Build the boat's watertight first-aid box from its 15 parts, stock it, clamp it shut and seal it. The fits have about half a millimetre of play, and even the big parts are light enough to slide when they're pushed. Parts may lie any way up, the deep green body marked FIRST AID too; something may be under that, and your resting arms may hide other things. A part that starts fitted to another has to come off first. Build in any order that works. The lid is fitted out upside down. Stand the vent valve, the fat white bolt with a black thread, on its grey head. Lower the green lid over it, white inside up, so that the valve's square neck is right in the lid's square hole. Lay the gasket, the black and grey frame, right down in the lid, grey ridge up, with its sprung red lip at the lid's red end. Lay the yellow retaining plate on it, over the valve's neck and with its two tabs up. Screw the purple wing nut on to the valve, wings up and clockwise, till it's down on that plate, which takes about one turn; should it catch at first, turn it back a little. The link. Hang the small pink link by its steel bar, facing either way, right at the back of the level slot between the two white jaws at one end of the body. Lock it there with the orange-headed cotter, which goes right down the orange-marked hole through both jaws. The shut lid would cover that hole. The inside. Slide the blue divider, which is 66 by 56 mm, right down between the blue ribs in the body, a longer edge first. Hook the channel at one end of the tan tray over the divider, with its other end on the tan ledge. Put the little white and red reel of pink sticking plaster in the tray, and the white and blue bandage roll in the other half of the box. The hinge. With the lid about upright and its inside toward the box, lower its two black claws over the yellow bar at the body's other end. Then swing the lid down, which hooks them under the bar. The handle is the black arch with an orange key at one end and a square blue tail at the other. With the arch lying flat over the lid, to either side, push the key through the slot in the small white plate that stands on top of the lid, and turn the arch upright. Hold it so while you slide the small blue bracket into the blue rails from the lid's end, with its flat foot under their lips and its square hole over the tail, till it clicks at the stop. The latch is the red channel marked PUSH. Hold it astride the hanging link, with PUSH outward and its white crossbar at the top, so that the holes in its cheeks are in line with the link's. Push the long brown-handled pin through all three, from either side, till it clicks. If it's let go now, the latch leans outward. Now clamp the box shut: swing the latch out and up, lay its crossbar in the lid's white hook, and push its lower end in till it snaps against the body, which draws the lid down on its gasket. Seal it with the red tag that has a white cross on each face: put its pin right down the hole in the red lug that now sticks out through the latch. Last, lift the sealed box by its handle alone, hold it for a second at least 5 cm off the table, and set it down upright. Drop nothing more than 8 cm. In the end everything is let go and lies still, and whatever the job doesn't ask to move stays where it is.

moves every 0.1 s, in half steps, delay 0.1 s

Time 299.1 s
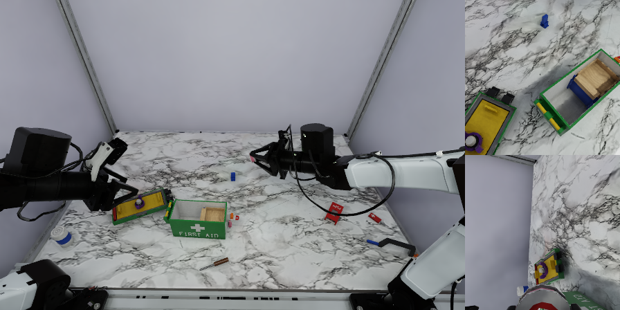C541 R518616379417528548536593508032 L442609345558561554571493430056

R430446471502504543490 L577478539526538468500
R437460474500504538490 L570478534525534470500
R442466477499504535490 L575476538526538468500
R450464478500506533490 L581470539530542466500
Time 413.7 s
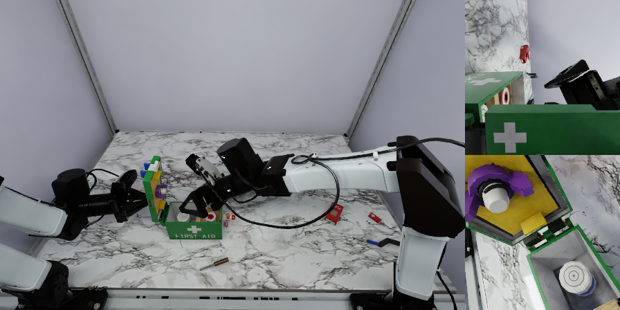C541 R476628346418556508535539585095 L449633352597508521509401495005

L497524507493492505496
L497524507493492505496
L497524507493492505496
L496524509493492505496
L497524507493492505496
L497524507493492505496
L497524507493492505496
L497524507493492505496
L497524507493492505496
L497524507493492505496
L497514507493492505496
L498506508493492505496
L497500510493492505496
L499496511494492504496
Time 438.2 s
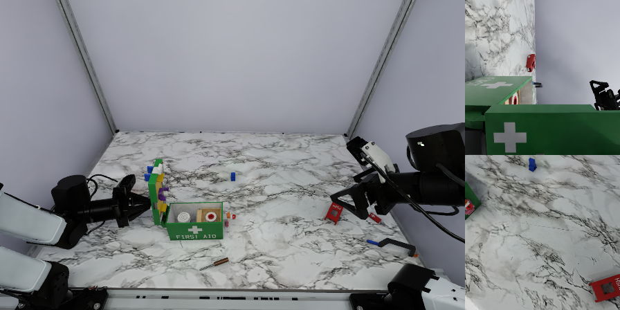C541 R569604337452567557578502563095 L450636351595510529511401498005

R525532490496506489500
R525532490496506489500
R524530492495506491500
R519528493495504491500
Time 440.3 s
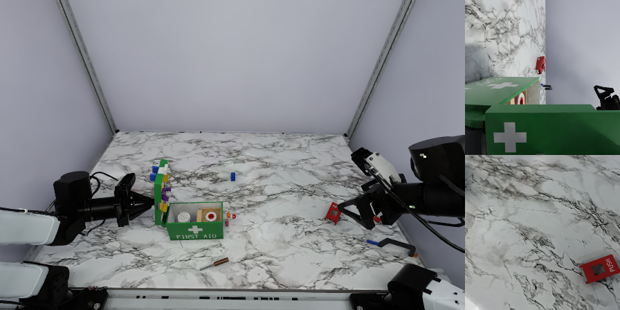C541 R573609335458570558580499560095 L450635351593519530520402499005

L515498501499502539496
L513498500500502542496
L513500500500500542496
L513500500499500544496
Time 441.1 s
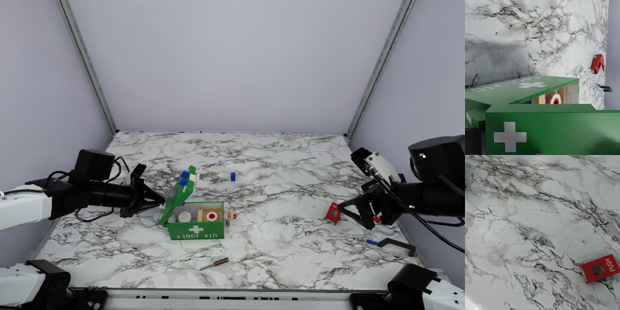C541 R573609335458570558580499560095 L456634351576558529561421499005

L508506502496498540496
L508508502495496542496
L508508502495496542496
L508510502495496542496
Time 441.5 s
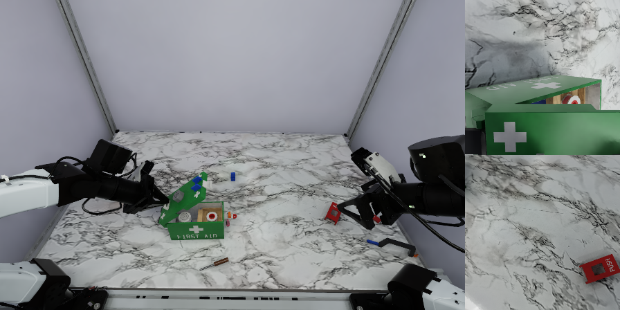C541 R573609335458570558580499560095 L457634351564571528575433499005

L505510503496496540496
L505510503496494540496
L505512503496494540496
L503512504495492542496
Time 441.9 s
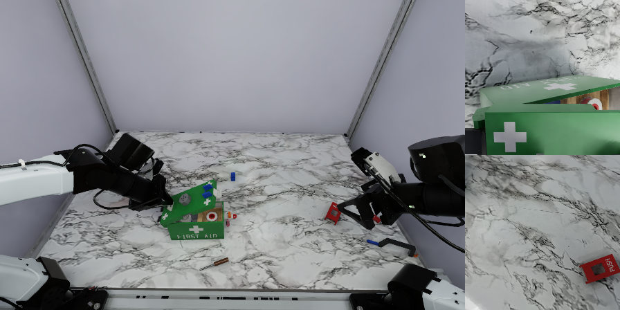C541 R573609335458570558580499560095 L460635351547583528587451497005

L503514504494490541496
L501514503494490539496
L498512504496490536496
L498512504496490531496
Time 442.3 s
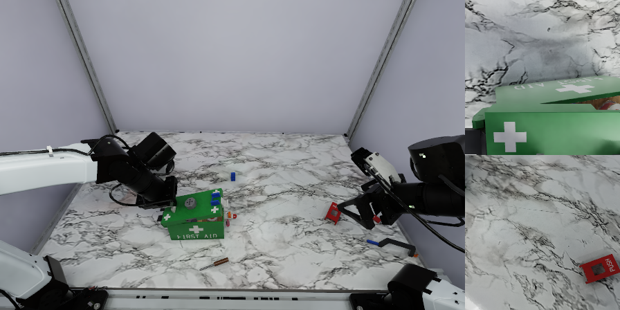C541 R573609335458570558580499560095 L462636351528592527596471497005

L495510502497490525496
L494508504497488521496
L494506504497488516496
L494506504498488514496
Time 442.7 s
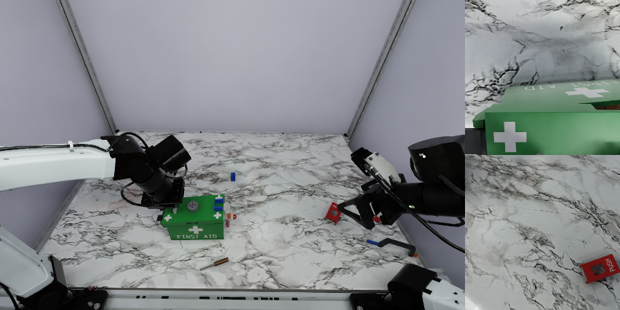C541 R573609335458570558580499560095 L462637351514595528599487497005

L498504504497490512496
L499504502497490512496
L503504504497490510496
L501504503497492510496
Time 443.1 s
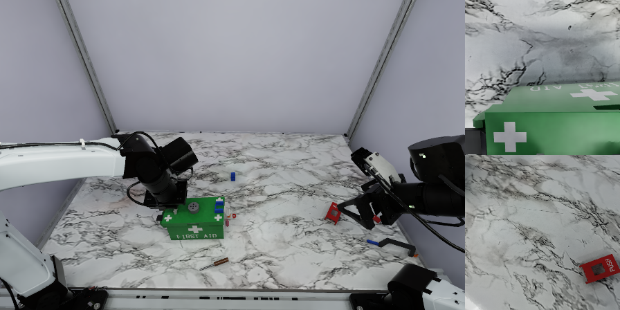C541 R573609335458570558580499560095 L463638351508596528600493497005

L498504504498492508496
L496504503497490505496
L496502503496490503496
L495502502496490503496
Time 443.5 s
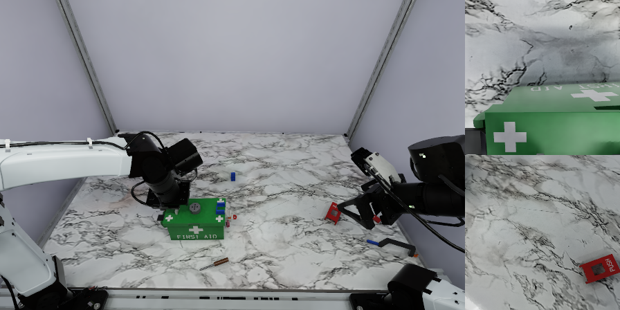C541 R573609335458570558580499560095 L464638351506596528600495497005

L496502503497492501496
L495502502497492501496
L497502501498494499496
hold
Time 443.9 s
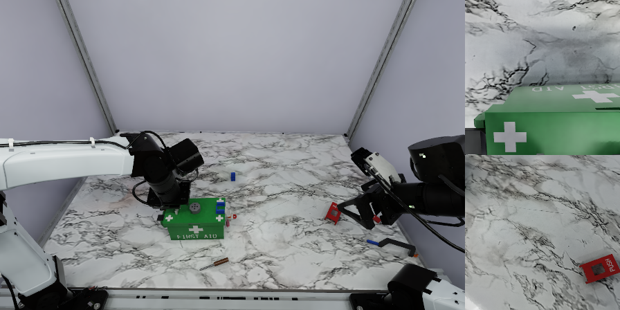C541 R573609335458570558580499560095 L463638351504596528600496500005

hold
hold
hold
hold
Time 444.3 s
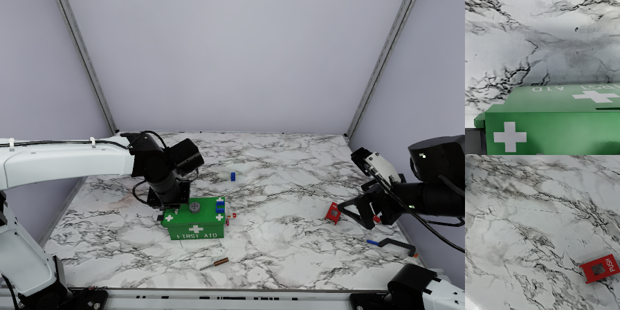C541 R573609335458570558580499560095 L463638351504596528600496501005

hold
L498500499498500499515
L500500500498500499515
L500500500498500499513
L510494503503502495500
L513494502503502495500
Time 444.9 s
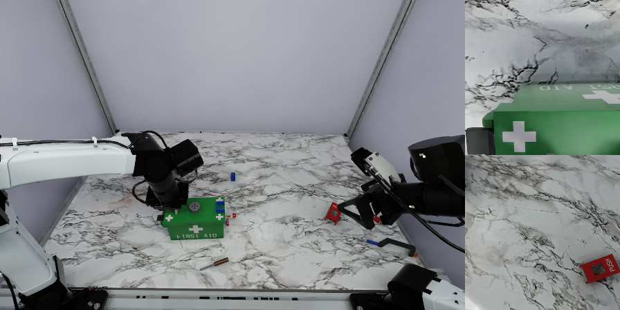C541 R573609335458570558580499560095 L462639351501597526600498502018

L511494501503502495500
L510494503503502495500
L510494503503502495500
L511494501
L507496499
L507496499
L506496501
L506496501
L506496501
L506496501
L506496501
L506496501
L504496502
L502496501
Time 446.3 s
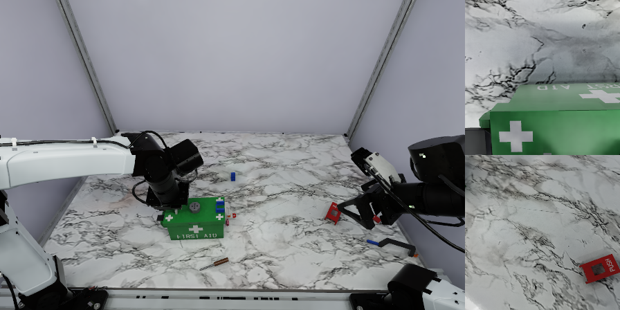C541 R573609335458570558580499560095 L462639351502597526600497502018

hold
hold
hold
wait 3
R481476498499492497460 L498488495
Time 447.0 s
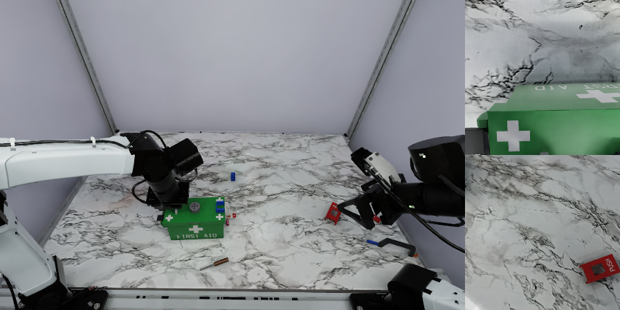C541 R573609335458570558580499560095 L462638351503597526600496502018

R463452493499484493460 L498476490
R465450494499484493460 L496476489
R459442489498478490475 L502468492502502501500
R461448484495478487482 L506462496
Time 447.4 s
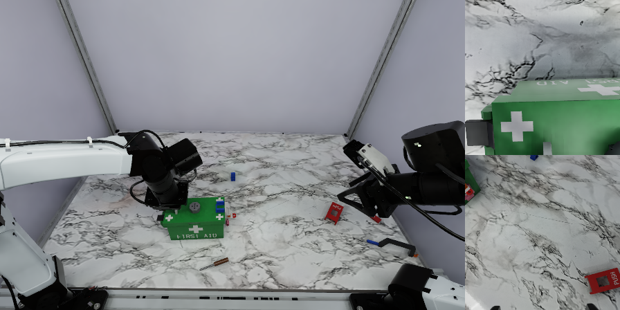C541 R568604335455571554575497566044 L462637350503597526600497501018

R459444480494476484494 L509460500504502497500
R442456479494468480500 L491450500507506495500
R438472477492466474500 L471444500508512493500
R459486478492472479500 L471452500508512493500
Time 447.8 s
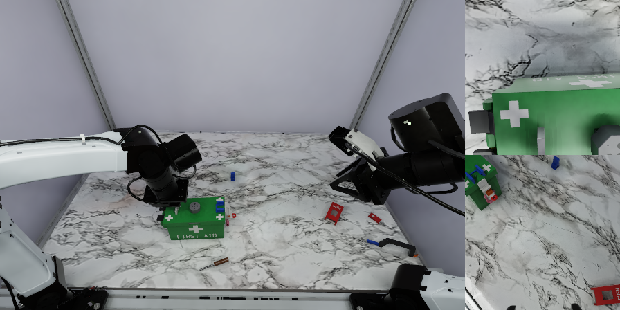C541 R558595334452574547565495576032 L463632349506596528600495498018

R459498478494472480500 L456452494510518494500
R460508476494470480500 L443462490509524495500
R460500472497468483500 L443470488506524496500
R446508474495464482500 L443460486512528494500
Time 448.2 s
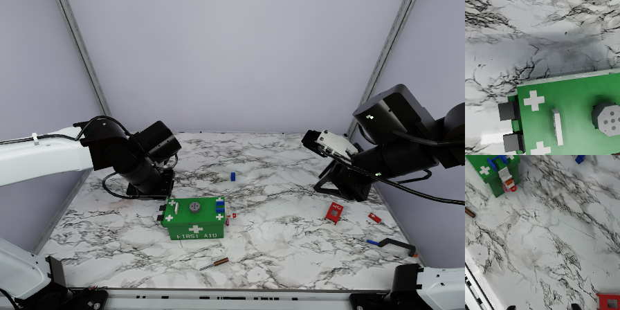C541 R549596333455581537553491584032 L456623349514593534599488490018

R441520474494460480500 L442458481516534494500
R452518475495466482500 L453476482512530499500
R447524472495462482500 L453476482516530499500
R442524472494460484500 L456478481518532500500
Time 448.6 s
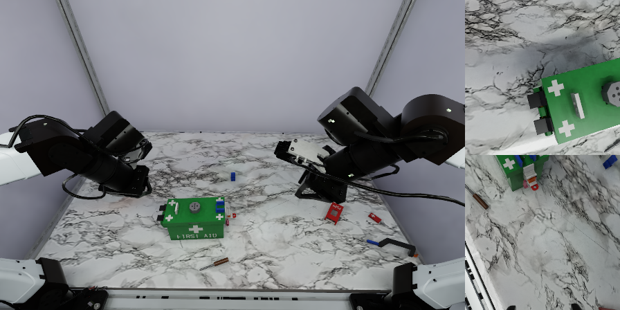C541 R539602332459587527537489592032 L446614346525587541595485474018

R449516473494464488500 L462488482515526501500
R441524474494462486500 L462482482520526501500
R440530473494460486500 L466482479521528501500
R441520474496464489500 L470492483519524502500
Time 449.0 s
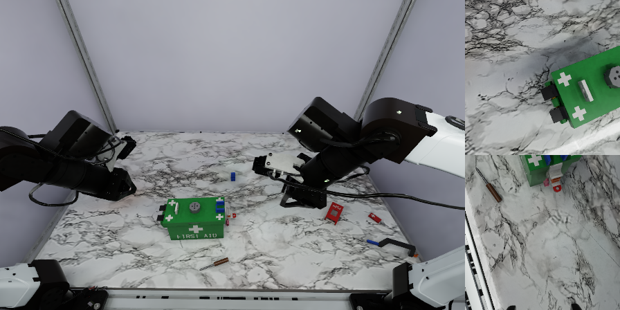C541 R531607331462590520523489597032 L440611343531582547592487463018

R442532472494462488500 L472492484519524502500
R440536473494462488500 L476496484520524505500
R439536475495462491500 L478500485517524506500
R436546476495464491500 L484500488517520506500
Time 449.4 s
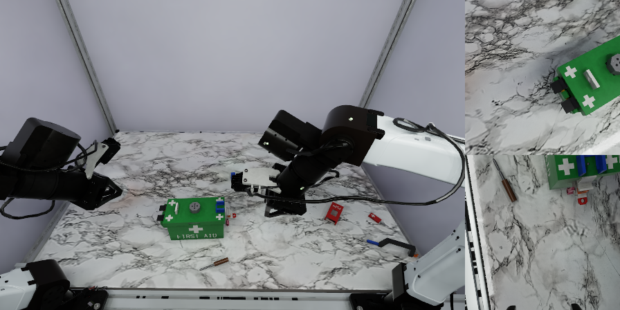C541 R523614329468594511507490599032 L434609339536576554588492453018

R441552476495464491500 L490498493513518504500
R438552477495464493500 L495500493512516503500
R452532479495472497500 L498504499505512503500
R455536478495474497500 L504504502503508504500
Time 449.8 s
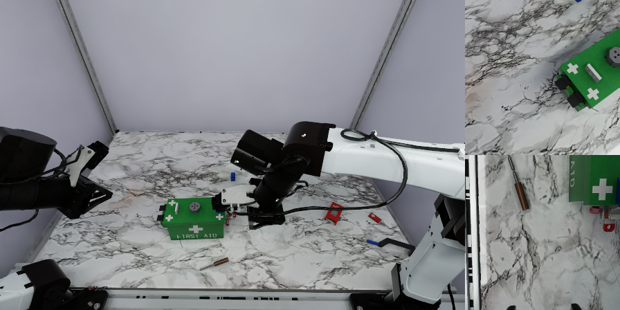C541 R514625328474597505492493599032 L430607337539571558584498446018

R458540477495474497500 L509504504
R451556477495472496500 L511506505
R459544478495476496500 L508506506
R461548479495476497500 L508504506
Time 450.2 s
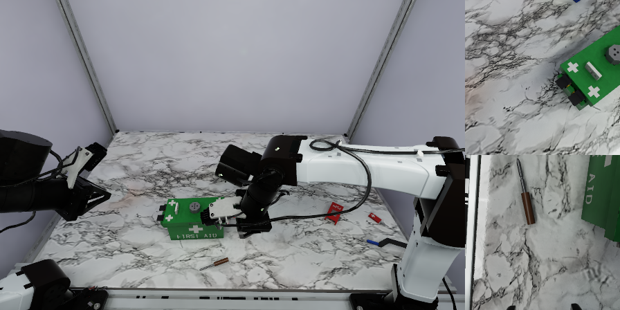C541 R509635327478598501483495598032 L430607337540570559583499444018

R463542480496478498500 L507504508
R463544480496478500500 L507502508
R467546477495480497500 L506500505
R475528477494484499500 L505496503
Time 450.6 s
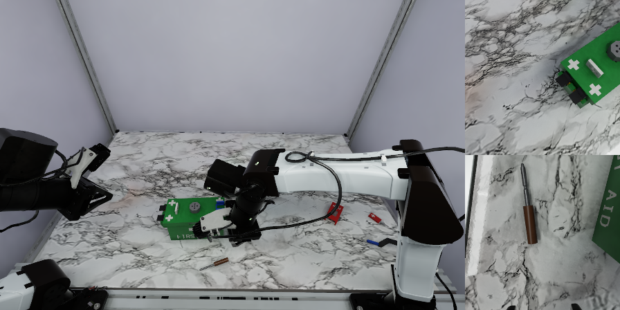C541 R505644327481598499475496597032 L430608337539572557583500444018

R479520479496486500500 L504494502
R482514478496488500500 L502494501
R484516479496488500500 L502496501
R486516478495488497500
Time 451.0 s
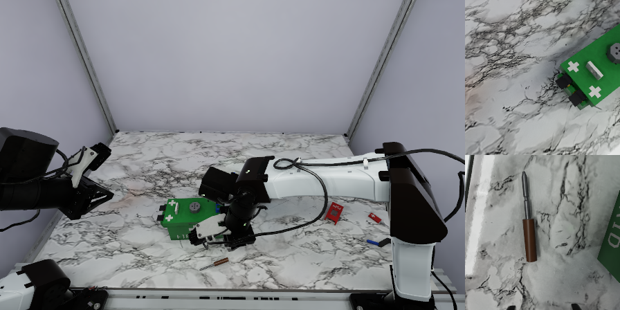C541 R502648326481598498471497596032 L431608338539572558583500444018

R488514479495490497500
R491512478495490497500
R488510479495490497500
R488508479494490499500
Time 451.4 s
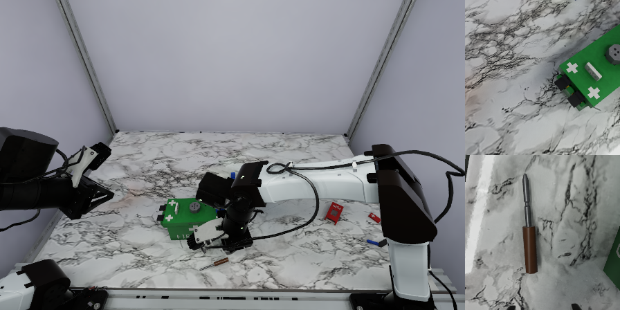C541 R501652326483598497469497595032 L431608338540571558583499444018

R490506480494490499500
R492498480494492499500
R492492479496492500500
R494492480496494500500
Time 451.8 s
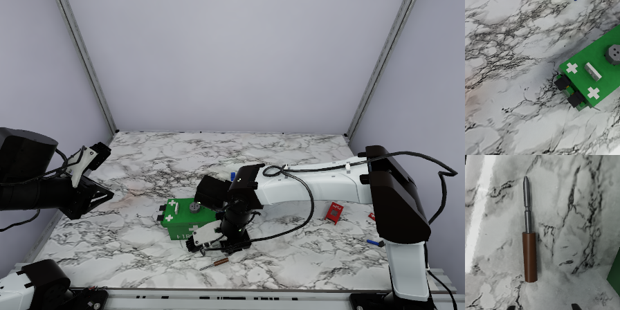C541 R500654326483599497468498595032 L431608338540571558583499444018

R494492480496494500500
R494492480496494500500
R496492480496494500500
R500494487496496498500
R506498492
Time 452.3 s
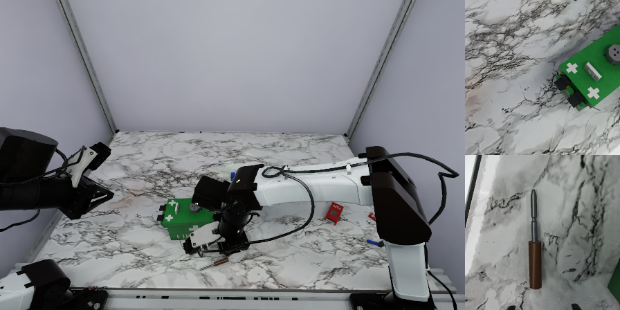C541 R498653324481598496466498594032 L431608338540571558583499444018

R508500497
R509502500
R507504499
R504502500
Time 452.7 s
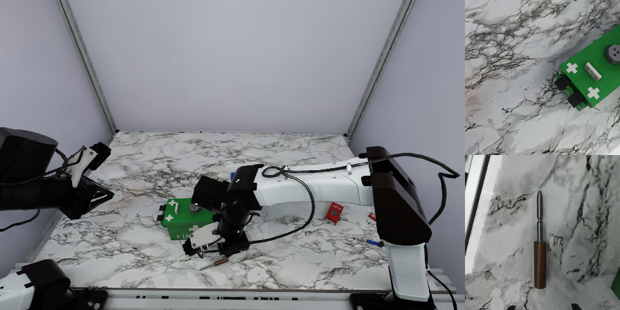C541 R499653324482598495465499594032 L431608338540571558583499444018

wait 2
R496518503
R490534502
R493534501
R491538500
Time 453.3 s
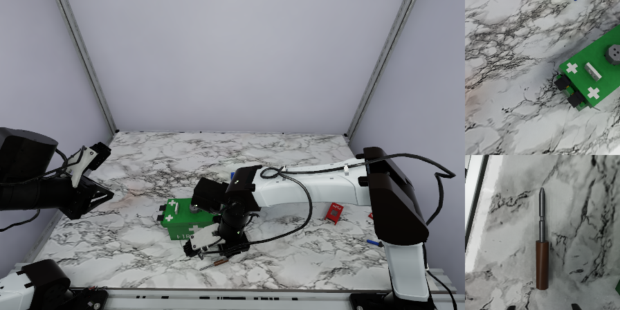C541 R499655323484599494465500594032 L431608338540571558583499444018

R491534500
R494530499
R497534496
R495534496
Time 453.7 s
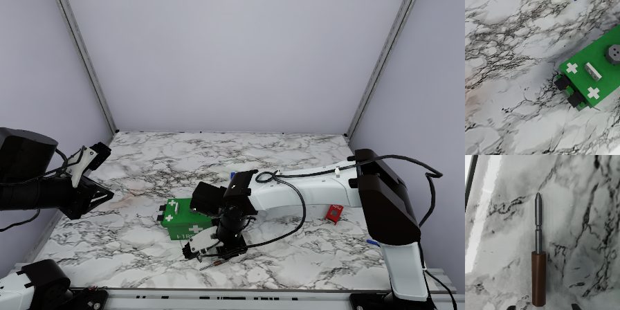C541 R498658324484598494465500594032 L431608338540571558583499444018

R495532496
R497534496
R500534496
R500532496
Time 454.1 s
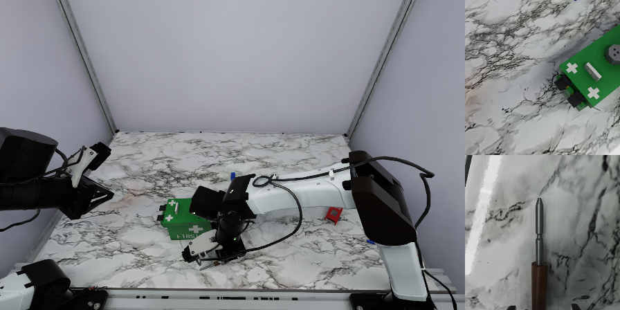C541 R497661323484598494464500593032 L431608338540571558583499444018

R500530496
R500524496
R502518496
R501514498
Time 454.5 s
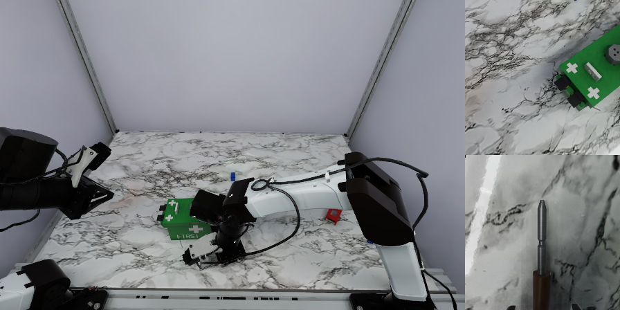C541 R497664323484598494464500593032 L431608338540571558583499444018

R501514498
R503514499
R504514497
R504512497
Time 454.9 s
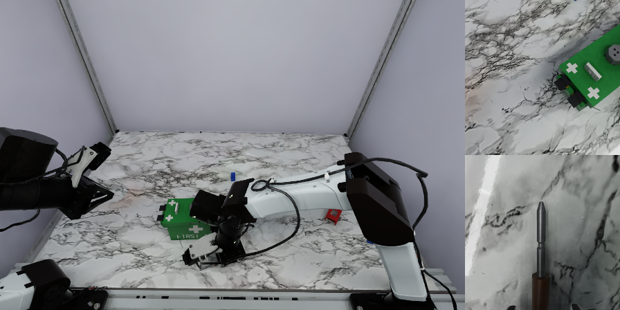C541 R497664323483598494464500593032 L431608338540571558583499444018

R501506498
hold
hold
hold
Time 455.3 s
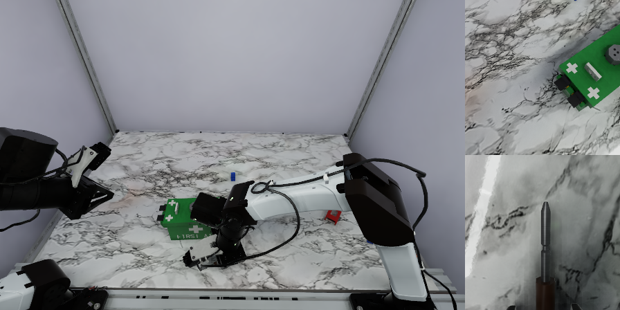C541 R497665323483598494465500594032 L431608338540571558583499444018

hold
hold
R502500501499500497469
R502500501501500498469
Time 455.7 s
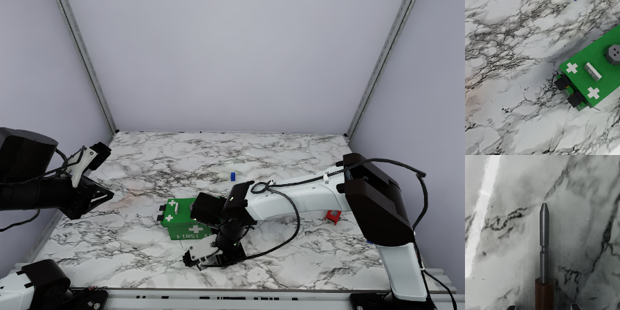C541 R497665323483598494465499594024 L431608338540571558583499444018

R502500501501500498484
R502500501501500498492
R502500501501500498492
R502500501501500498492
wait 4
R499478502
R499456502
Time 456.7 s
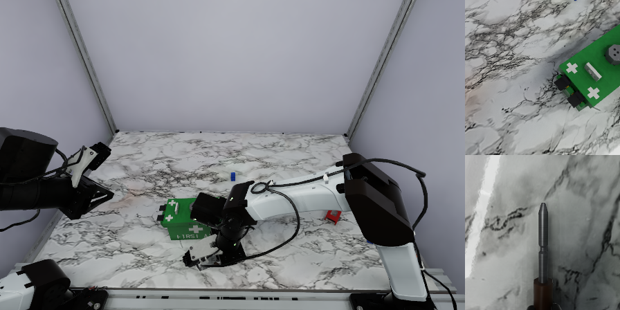C541 R497665323483598494465499594009 L431608338540571558583499444018

R508440502500514500492
R513428502499528502492
R522426500500542504492
R522416500501550507492
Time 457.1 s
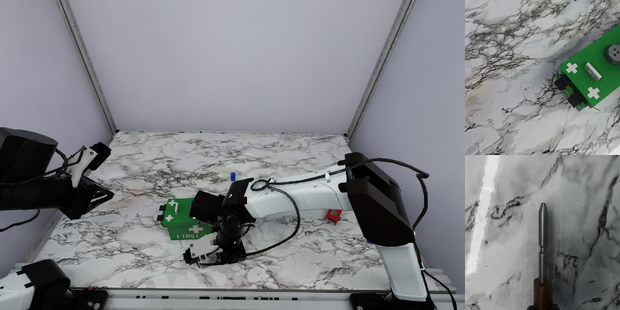C541 R499663323487599495471501596009 L431608338540571558583499444018

R524416500502556510492
R532430498501558507492
R539450497500558504492
R539458497499560502492
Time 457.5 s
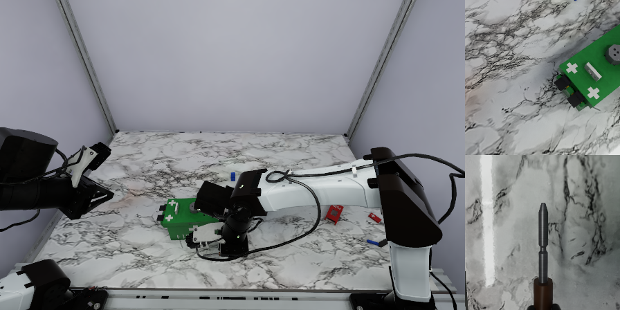C541 R502653323483599500496499600009 L431608338540571558583499444018

R537460498500560504492
R533460500500560504492
R536462499502560505492
R535464501502560505492
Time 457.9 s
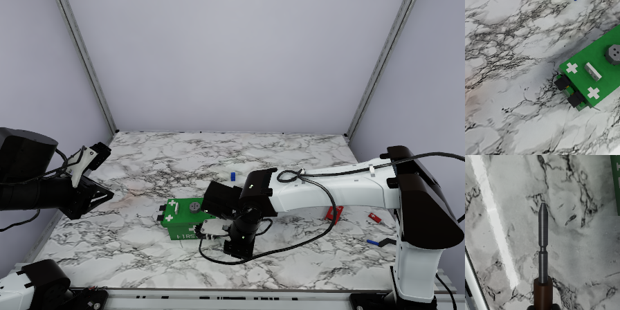C541 R507651323485599504523500597009 L431608338540571558583499444018

R536470499502560505492
R535472501502560505492
R537474502502560505492
R537476502504560506492
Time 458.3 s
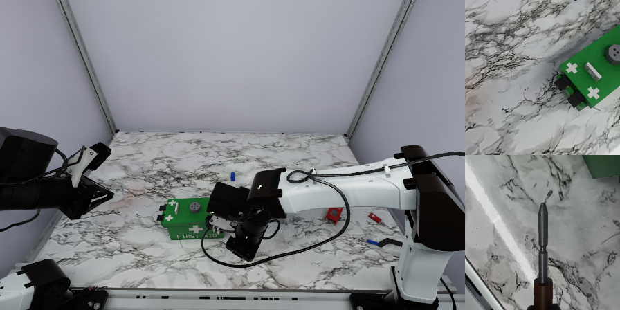C541 R511649322487599508548500588009 L431608338540571558583499444018

R539478501504560506492
R538478500504560506492
R537478502504560506492
R537480502503560504492
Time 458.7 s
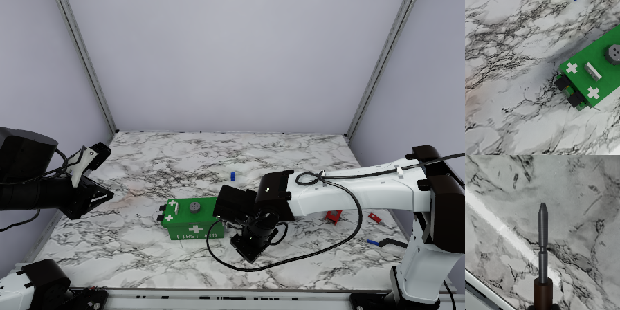C541 R515649322489599511570499571009 L431608338540571558583499444018

R540482504503560504492
R543484503504560502492
R544484501504560502492
R544484501505560503492
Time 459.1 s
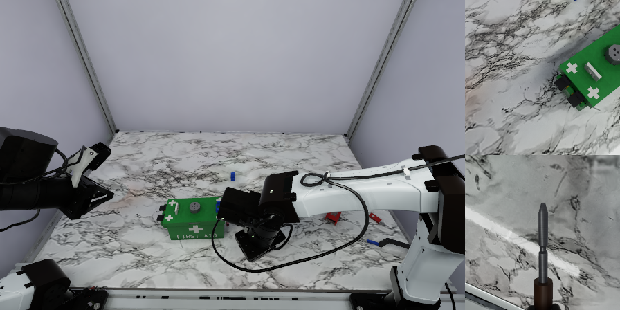C541 R520649322493599514587499550009 L431608338540571558583499444018

R544488501505560503492
R546490502505560503492
R547494505505562503492
R546496506505562503492
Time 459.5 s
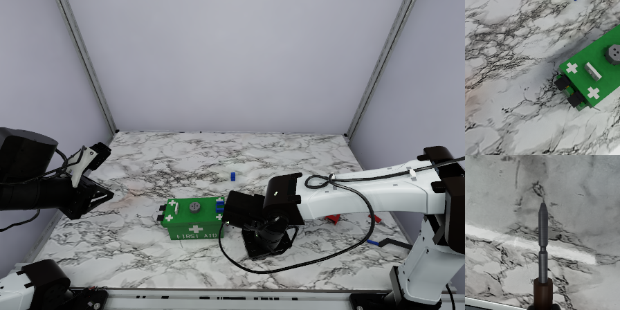C541 R525649321498599515598498521009 L431608338540571558583499444018

R546500506505562503492
R543502507505562504492
R543508507505562504492
R543510507505562504492
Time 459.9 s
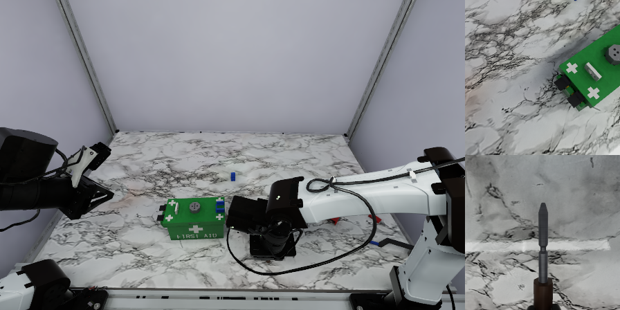C541 R529652320503599515600498497009 L431608338540571558583499444018

R541516506505562503492
R538520509506562505492
R529526514507558508492
R522530515509552509492
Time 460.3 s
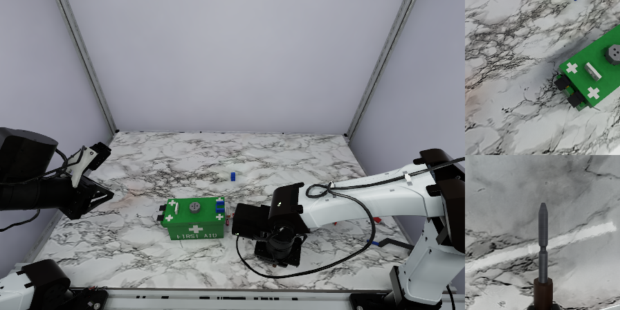C541 R535657319509599514595496468009 L431608338540571558583499444018

R512522517508540511492
R506522514507526508492
R506522514506514505492
R507522512505508503492
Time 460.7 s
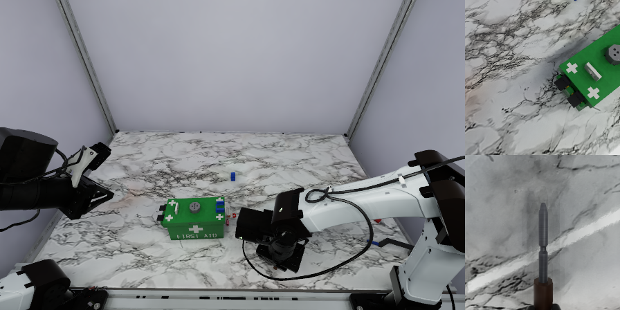C541 R535660319508599514589499455009 L431608338540571558583499444018

R510524511
R510518511
R513518511503502499492
R513518511
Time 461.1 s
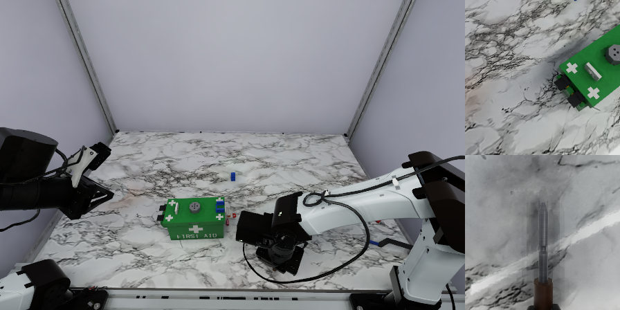C541 R535663320507599514589500454009 L431608338540571558583499444018

R515520510
R515514510
R514508509
R511504510
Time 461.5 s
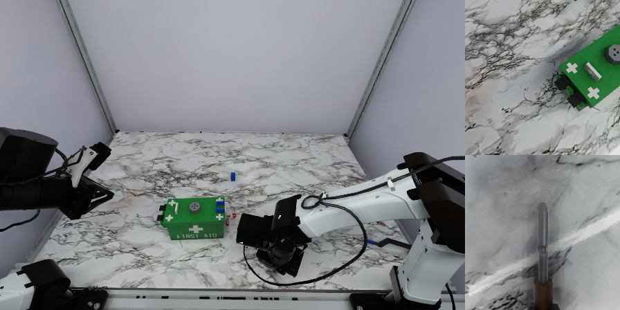C541 R536665319508599514589500454009 L431608338540571558583499444018

R511504510
R513504511
R513504511
R512504508
R510502503
